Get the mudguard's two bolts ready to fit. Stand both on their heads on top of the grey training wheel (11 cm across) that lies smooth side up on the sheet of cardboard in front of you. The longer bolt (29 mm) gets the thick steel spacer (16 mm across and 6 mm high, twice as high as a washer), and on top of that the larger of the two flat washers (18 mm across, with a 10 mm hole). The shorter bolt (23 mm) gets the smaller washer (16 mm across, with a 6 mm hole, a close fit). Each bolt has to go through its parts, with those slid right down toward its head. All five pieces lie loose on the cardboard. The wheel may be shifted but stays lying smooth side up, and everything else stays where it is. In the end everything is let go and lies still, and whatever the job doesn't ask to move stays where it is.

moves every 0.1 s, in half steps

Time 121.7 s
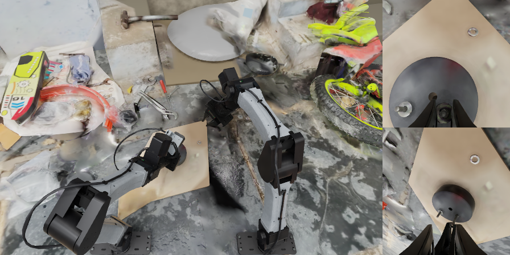C555 R519687384451587509564542436021 L490709363534570563586504449015

L502486502496490490500
L500484504498494494500
L502482504
L502480504
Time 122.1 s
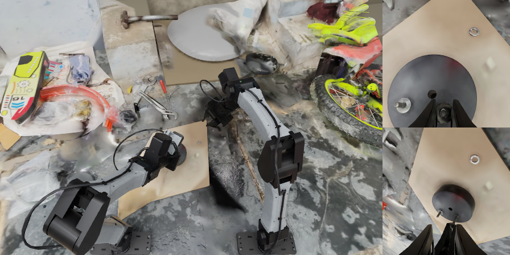C555 R519687384451587509564542436021 L490709363534571562587501451015

L504480506
L504480506
L504480508
L504480508
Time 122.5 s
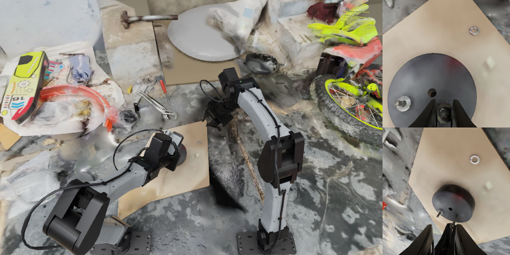C555 R519687384451587509564542436021 L490709363533572561587501451015

L504480508
L504480508504498496500
L506480508506500496500
L504482508506500496500
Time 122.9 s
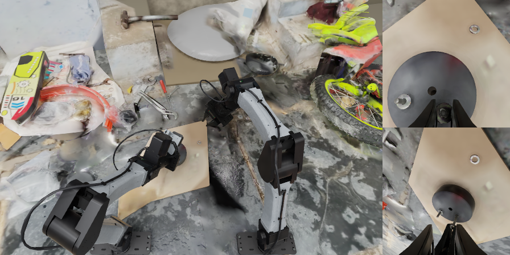C555 R519687384451587509564542436021 L490709362533572561588500452015

L504482508506500498500
L504482508506500498500
L504482508506500498500
L504484508506500496500
L504484508
L504484508
L504486508
L504488506
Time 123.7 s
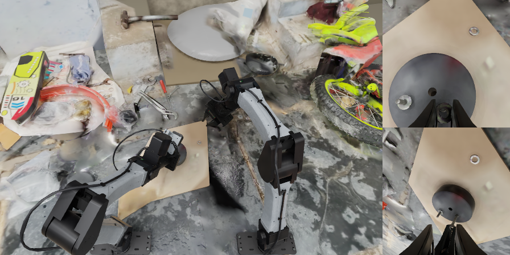C555 R519687384451587509564542436021 L490708363533571562588500452015

L504490506
L502492504
L502496504
hold
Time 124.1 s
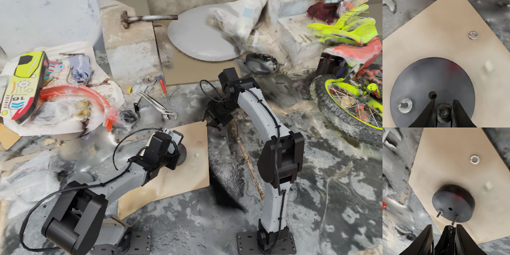C555 R519687384451587509564542436021 L490707363534570563588500452015

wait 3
L498502500
L498504500
L498504498
L496506498
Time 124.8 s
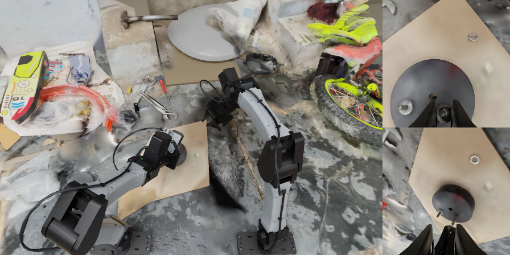C555 R519687384451587509564542436021 L490707364534570563588500452015

L496508498
L496508498
L496510496
L496512496
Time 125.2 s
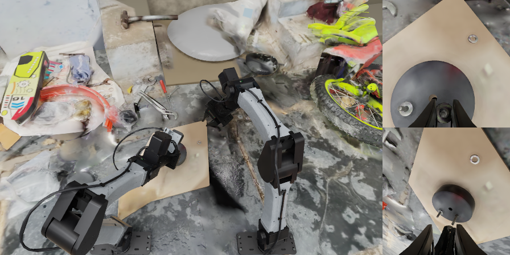C555 R519687384451587509564542436021 L491706364534569563588500452015

L496512496
L494514494
L494514494
L494514494
L496514494
L496512494
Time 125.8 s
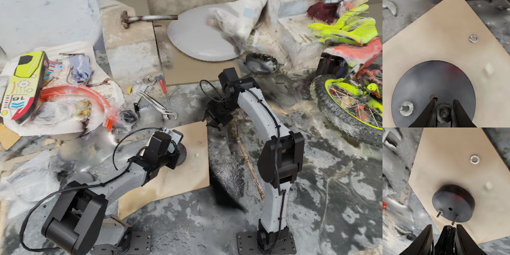C555 R519687384451587509564542436021 L490707364534569563588500452015

L498510496
L498508496
L500506498
L500504498
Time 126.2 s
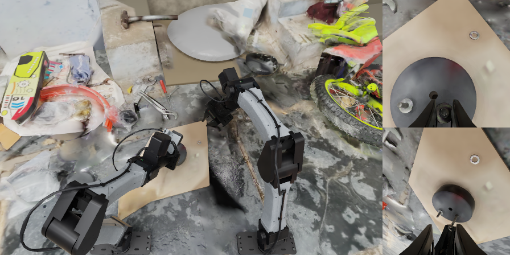C555 R519687384451587509564542436021 L490708363534570563588500452015

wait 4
L500502500
hold
hold
L502502500
hold
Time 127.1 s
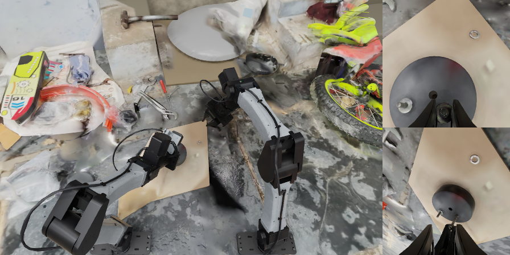C555 R519687384451587509564542436021 L490708363534570563588500452015

L500504500
hold
hold
L502502500
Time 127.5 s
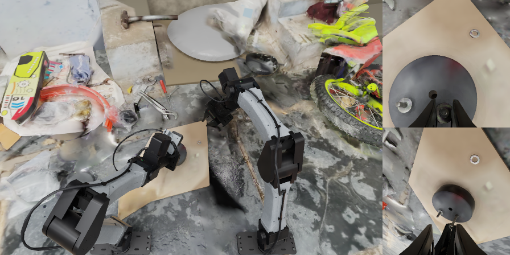C555 R519687384451587509564542436021 L490708363534570563588500452015

hold
L500502498
L500502498
hold
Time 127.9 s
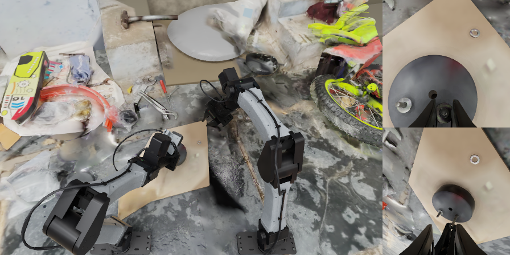C555 R519687384451587509564542436021 L490709363534570563588500452015

L500502500
hold
L500504500
L500504500
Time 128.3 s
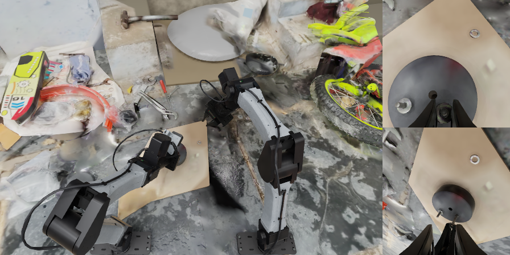C555 R519687384451587509564542436021 L490709363534570563588500452015

L500504498
L500506498
L500506498
L500506498
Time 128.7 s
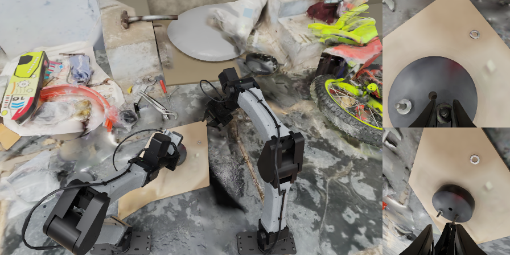C555 R519687384451587509564542436021 L490709363534570563588500452015

L500506498
L500508498
L498508498
L498508498
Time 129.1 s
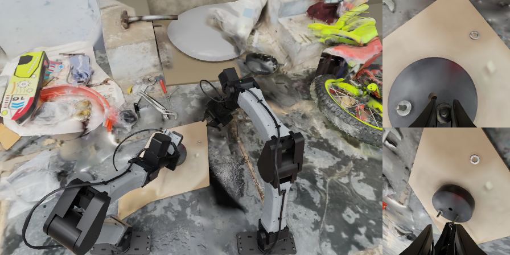C555 R519687384451587509564542436021 L490709364534569563588500452015

L498508496
L498506496
L498506496
L498506496
L498506496
L498506498
L498506498
L498506496
L498506498
L498506498
L498506498
L500504496
L500502498
hold
L498498498
hold
L500494500
L500492500
L500492500
L500490502
L500488502
L502486502
L502486502
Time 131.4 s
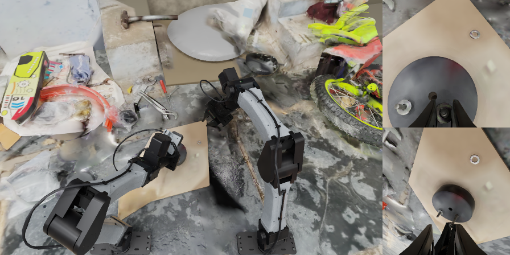C555 R519687384451587509564542436021 L490709364534570563588500452015

L502484502
L502482502
L502482504
L502480506
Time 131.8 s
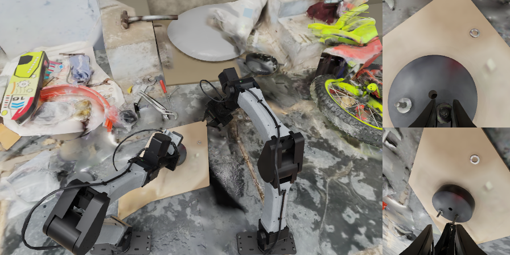C555 R519687384451587509564542436021 L490709363534570563588500452015

L502480506
L502480506
L502480506
L504480506
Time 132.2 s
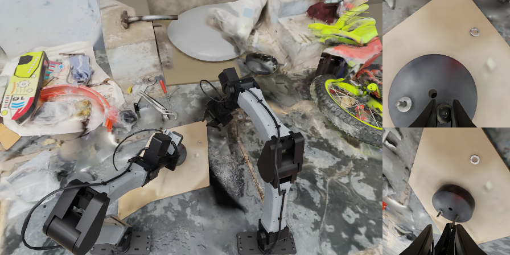C555 R519687384451587509564542436021 L490709363534571562588500452015

L504480506
L504482506
L504482508
L504484508
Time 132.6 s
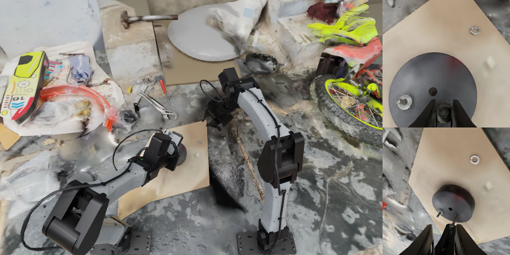C555 R519687384451587509564542436021 L490709363533572561588500452015

L504484508
L504486508
L504486508
L504486506
L504486506
L504486506
L504488506
L502490506
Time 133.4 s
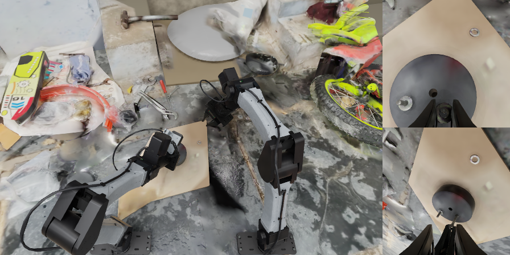C555 R519687384451587509564542436021 L490708363534571562588500452015

L502492504
L502494504
L502496504
hold
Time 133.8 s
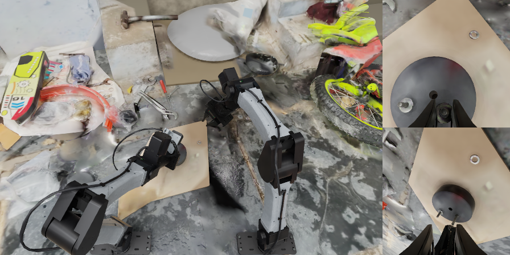C555 R519687384451587509564542436021 L490707363534570562588500452015

hold
hold
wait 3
L500504500
L500504500
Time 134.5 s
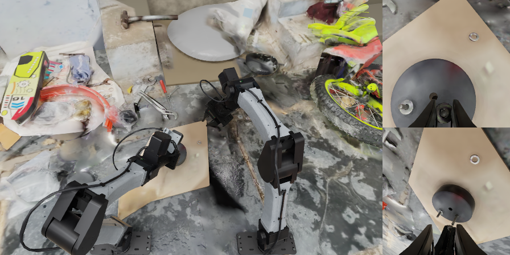C555 R519687384451587509564542436021 L490707364534570563588500452015

L500506498
L498508498
L498508498
L498510498
L498510496
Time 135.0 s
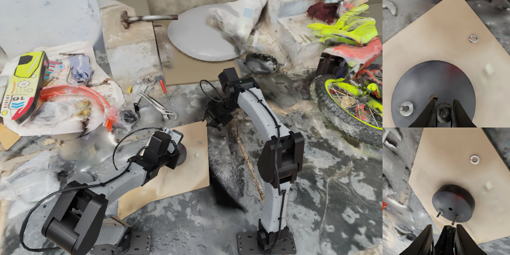C555 R519687384451587509564542436021 L490707364534569563588500452015

L498510496
L498512496
L498510496
L498510496
L498510496
L498508496
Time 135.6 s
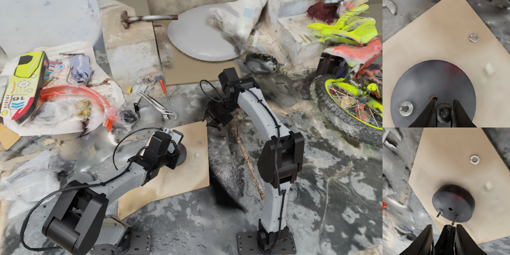C555 R519687384451587509564542436021 L490707364534570563588500452015

L498508496
L498506496
L498506496
L498506496
L498504498
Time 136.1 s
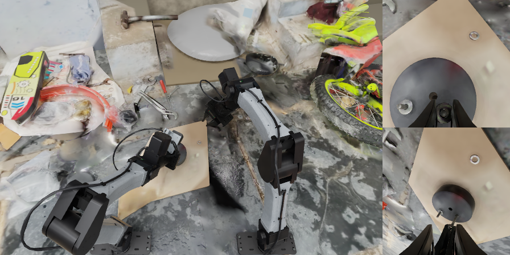C555 R519687384451587509564542436021 L490708364534570563588500452015

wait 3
L500500500498498498500
L500502500496494496500
L500502500496492494500
L500502500496492492500
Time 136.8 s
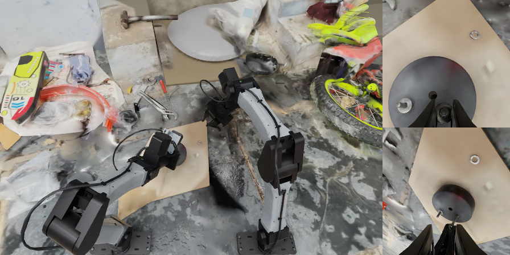C555 R519687384451587509564542436021 L490708363534570562589499454015

L500500500496494494500
L500502500498496496500
hold
L500502500
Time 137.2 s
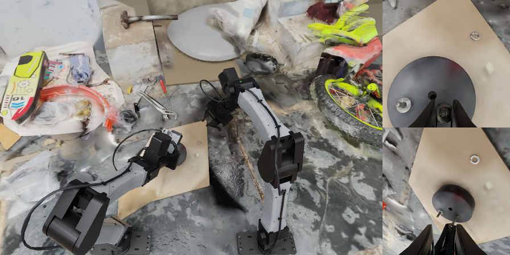C555 R519687384451587509564542436021 L490708364534570563589497455015

L500502500
L500502500
L500502500
L500504500
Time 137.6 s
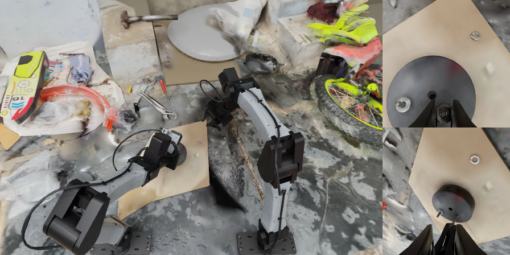C555 R519687384451587509564542436021 L490709363534570563590496456015

hold
hold
L500502500
hold
L500502500
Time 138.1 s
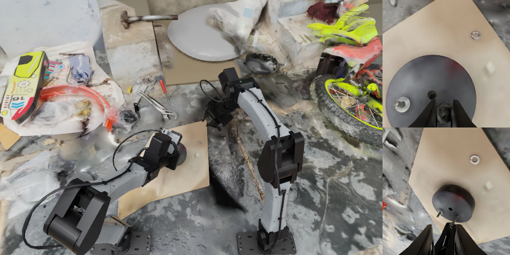C555 R519687384451587509564542436021 L490709364534570563590496456015

L500502500
hold
L500504498
hold
hold
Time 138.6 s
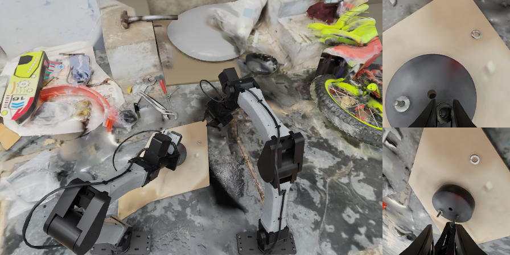C555 R519687384451587509564542436021 L490710363534570562590496456015

L500502500
hold
hold
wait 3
L500504500
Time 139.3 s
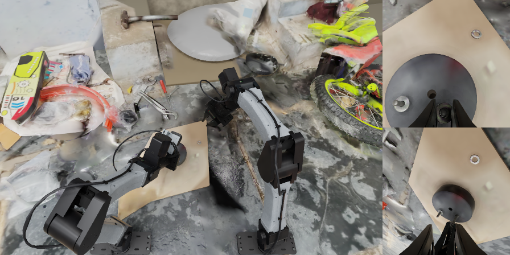C555 R519687384451587509564542436021 L490710363534570563590496456015

L500508500500502502500
L498512498500504504500
L500512498502504506500
L500510498504506506500
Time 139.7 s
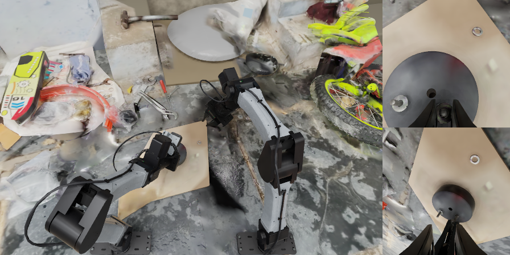C555 R519687384451587509564542436021 L490711363534570562589497455015

L498510500504506506500
L498510500502506506500
L500512500502506506500
L500512500502506506500
